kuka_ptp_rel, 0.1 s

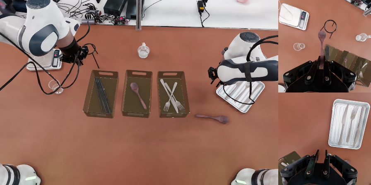R joints 10 11 2 -136 -3 146 51, 494 -419 95, 0 -3 -100, -59 -81 2, 27. L joints 0 3 -27 -125 1 133 -48, 512 281 232, 9 -6 -99, 36 -93 9, 15. Camera -5 5 961, 45 -1 -89, 1 -100 2

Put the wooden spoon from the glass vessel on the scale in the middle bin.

R: PTP_REL {A1 -0.64, A2 0.22, A3 -0.65, A4 -0.27, A5 0.00, A6 0.78, A7 -0.47}
R: GRIP(26.9)
L: PTP_REL {A1 -0.78, A2 0.12, A3 -0.67, A4 -0.74, A5 1.96, A6 1.69, A7 -2.54}
L: GRIP(0.5)
